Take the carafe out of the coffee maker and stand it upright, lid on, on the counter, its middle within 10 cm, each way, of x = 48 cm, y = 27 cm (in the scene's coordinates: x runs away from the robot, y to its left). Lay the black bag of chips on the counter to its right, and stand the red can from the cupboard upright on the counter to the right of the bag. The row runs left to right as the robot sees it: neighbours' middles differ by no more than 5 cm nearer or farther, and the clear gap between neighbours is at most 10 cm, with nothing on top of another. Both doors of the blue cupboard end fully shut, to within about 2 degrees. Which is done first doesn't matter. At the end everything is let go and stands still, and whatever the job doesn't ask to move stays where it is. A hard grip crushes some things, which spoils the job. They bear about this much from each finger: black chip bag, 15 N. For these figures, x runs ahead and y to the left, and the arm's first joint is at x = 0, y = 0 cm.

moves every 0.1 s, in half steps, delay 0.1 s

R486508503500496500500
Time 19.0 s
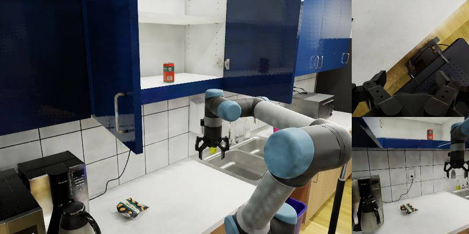C516 R539627523500600501600500503085

R472516507500492500500
R436538517500482500500
R412554525500474500500
R386568530500466500500
R382572531502466501500
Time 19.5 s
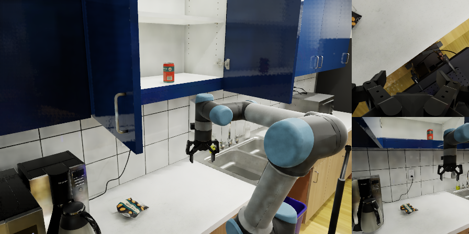C516 R527633526500600501599500515085

R377574533502464501500
R379574534502464501500
R379572534500464500500
R379572532500464500500
R377572531500464500500
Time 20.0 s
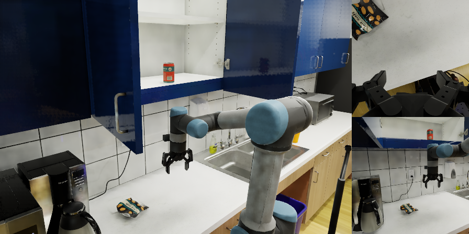C516 R499650535498600503591501542085

R377574531501464503500
R377574531501464503500
R379574532500464500500
R377572531500464500500
R377574533500464500500
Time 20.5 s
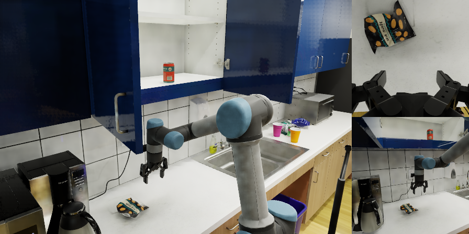C516 R470666543496600503575501566085

R377574531502464501500
R379576532502464501500
R379576532500464500500
R379576532500464500500
R383572529500466500500
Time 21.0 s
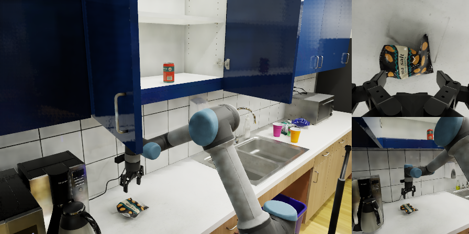C516 R442682551494600503553501585085

R390570525502468501500
R420554519500476500500
R446540512501482498500
R480520503499492497500
R493514497
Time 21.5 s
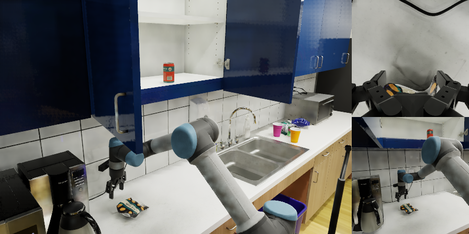C516 R422693556493600503535500594085

R502508494
R501506496
R501506496
R501508496
R501506498
R501504498
hold
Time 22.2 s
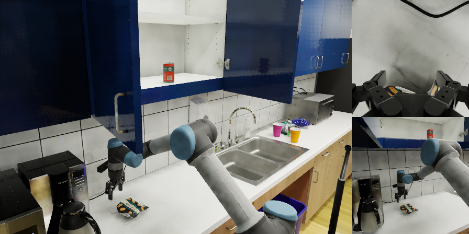C516 R422694556494600502535500594085

hold
R501518498
R501536498
R503568499
R502588501
R511580498
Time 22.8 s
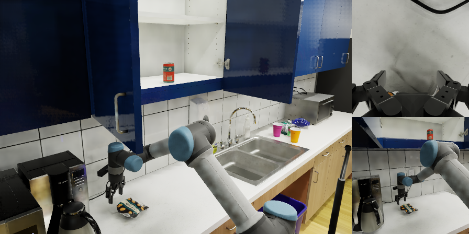C516 R422702556494600502535500594085

R522556498
R536526494
R544510495
R549496495
R551494495501502503500
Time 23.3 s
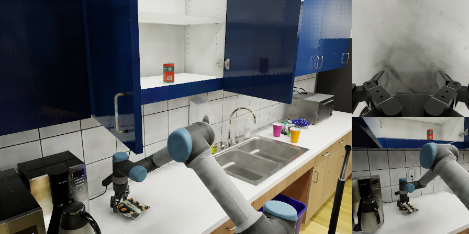C516 R428712555494600502535500594085

R560492494501508503500
R569492494501512503500
R575490494500514500500
R575490494500514500500
R577490494502514501500
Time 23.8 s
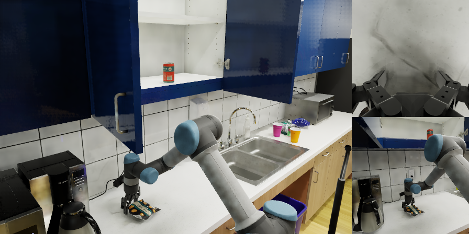C516 R443712552494600502541501591085

R577490493502514501500
R577490493502514501500
R576490492502514501500
R575492494502514501500
R575492494502514501500
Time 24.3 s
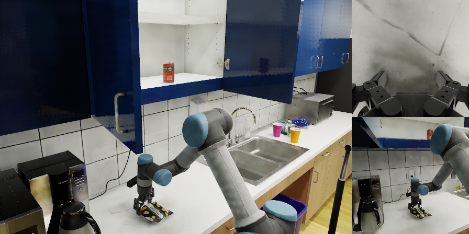C516 R460712550495600503551500586085

R563492496499512502500
R553492496501510503500
R528492500
R512492502
R500492504
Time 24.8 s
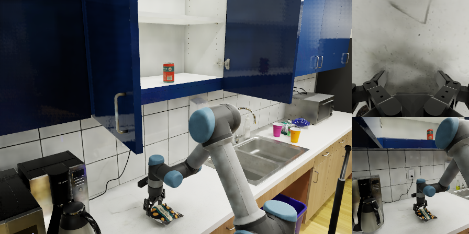C516 R472712548494600503557500582085

R500492504
R500492504
R500492504
R499496502
hold
hold
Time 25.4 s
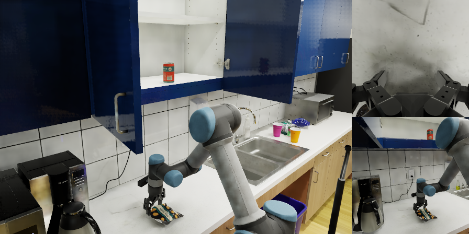C516 R472711548494600504557500582085

hold
R497482503
R494462504
R486418510
R478388513
R474386495504498508500
R474406473510498514500
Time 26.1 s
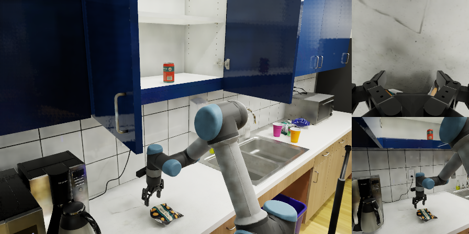C516 R470696550494600504557500582085

R475434431517496530500
R472448402522494538500
R473456377525492548500
R473454372527492548500
R475454371527492548500
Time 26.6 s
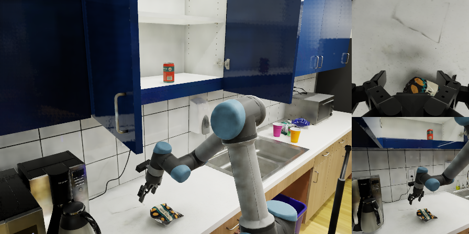C516 R464682531467593518553502585085

R475456371527492548500
R473458372527492548500
R471458372527492548500
R460462372525492548500
R451468373525492548500
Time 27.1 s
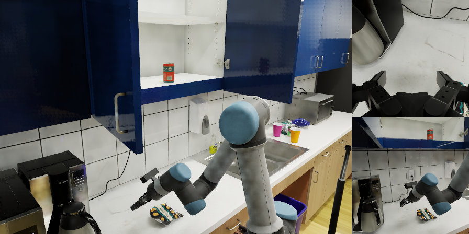C516 R457670502433566533547503588085

R435474378524494545500
R426480383524494543500
R413484395521494540500
R408490404522494538500
R425494432516496527500
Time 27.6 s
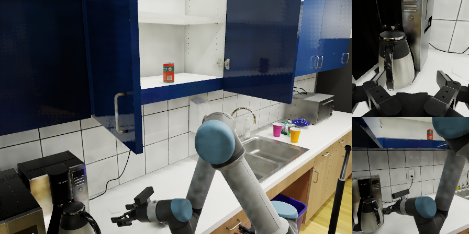C516 R441663476413531539542501591085

R449500453511496517500
R478502479504498506500
R489504489
R499504497
R498504499
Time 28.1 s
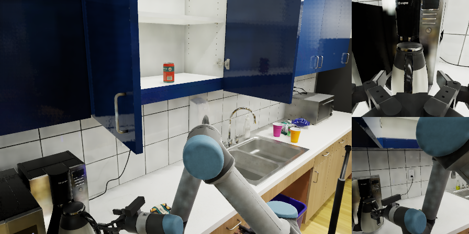C516 R433662469410519539540500592085

R498504499
R498504499
R499504497
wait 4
R485504505500500500475
R471506508500502500475
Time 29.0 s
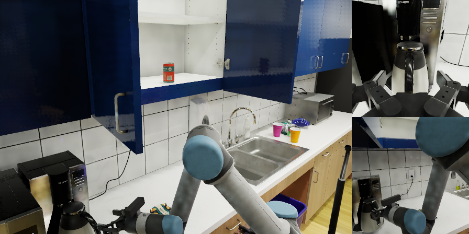C516 R432663468410519539540500592084

R444510520500502500476
R427514524500502500491
R428516527500502500490
R442514523500502500490
R451512522500502500490
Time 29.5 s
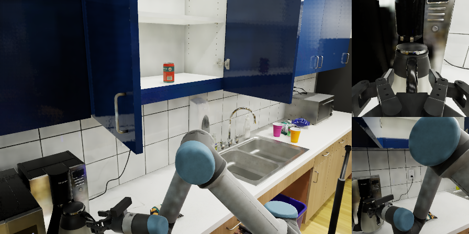C516 R419665472410519540541500591055

R451512522
R458510521
R465508519
R481506512
R492504505
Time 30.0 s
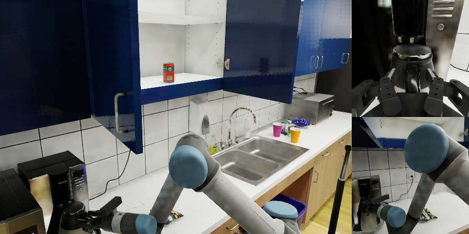C516 R410667477411519541542500591050

hold
hold
hold
R499500502500500500460
R499500502500500500460
R499500502500500500460
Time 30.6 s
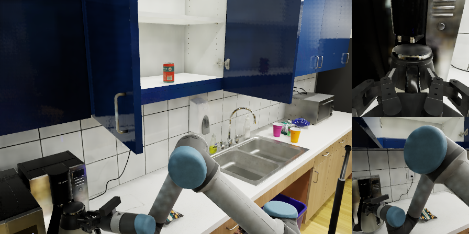C516 R409667477411519541542500591041

R500502500498500499466
R502500501499500497480
R502500501501500498481
R504500501501500498480
hold
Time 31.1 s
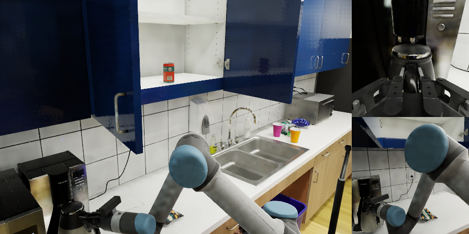C516 R409667477411519541541500591020

hold
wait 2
R510494491
R520486482
R542482462
R557480451
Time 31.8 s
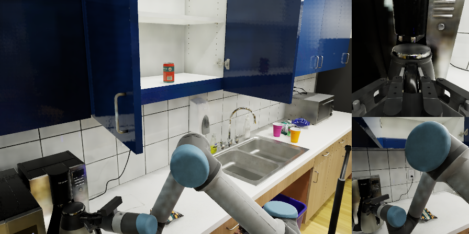C516 R412667475411520541541499591020

R577476458
R585472478
R591474515500502504490
R589478537500504504490
R585484564500508504490
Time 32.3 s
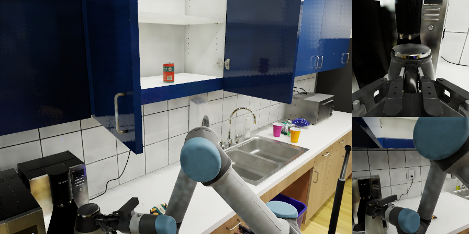C516 R430664471411521541542499591020

R582486571501508503490
R580490579501510503490
R580490577501508503490
R580490577500510504490
R580490577501508503490
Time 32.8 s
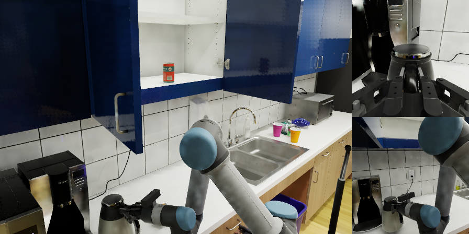C516 R449664488414521547548500587019

R563490560501508503490
R548490543
R521490518
R510490508
R499490497
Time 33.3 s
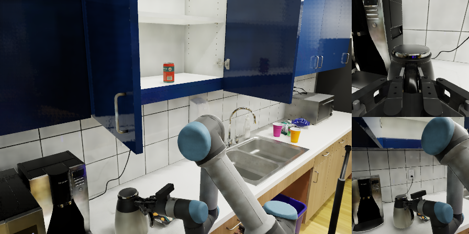C516 R460664499417521551552500585019

R501490498
R499490497
R498490499
R498492499
R500494500
hold
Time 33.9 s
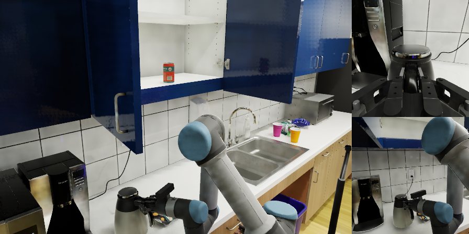C516 R460663499416520551552500585019

hold
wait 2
R501510498501500503490
R503520497
R504532495502500505490
R504536495
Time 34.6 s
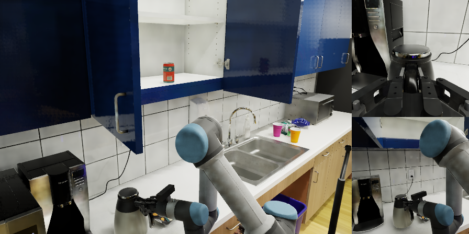C516 R461665499416518551552500585019

R503534497
R503528499
R500516500
R500510500
R500506500
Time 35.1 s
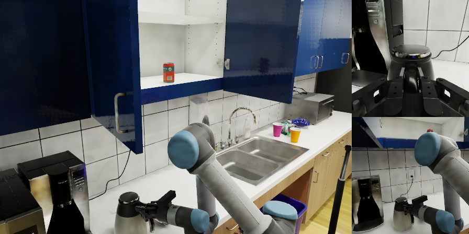C516 R461670498416516551552500585019

R500506500
R500506500
R500506500
R500504500
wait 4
R500502500500500500540
R501502498500500500540
R501502498500500500540
R501500498500500500531
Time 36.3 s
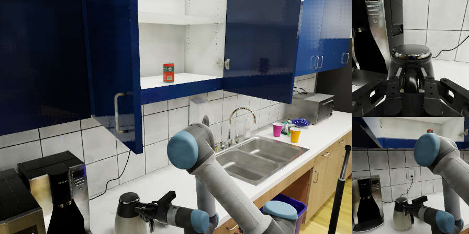C516 R461670498416516551552500585035

R503500499500500500519
R503500499500500500507
R505484498
R508468495
R516430491
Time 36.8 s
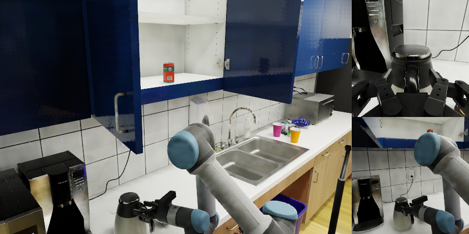C516 R462669498416516551552500585060

R521406489
R527386497500502500525
R528384506498504499525
R533376532495508496524
R535372549492510493512
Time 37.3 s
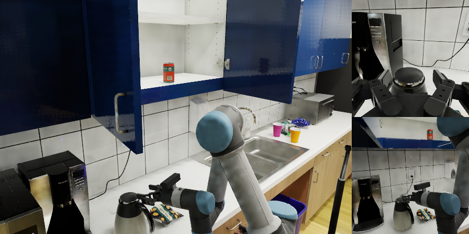C516 R466647498417518553553500585079

R537368567491512490500
R536370571489512489500
R536370575489512489500
R537370573491512490500
R537370573491512490500
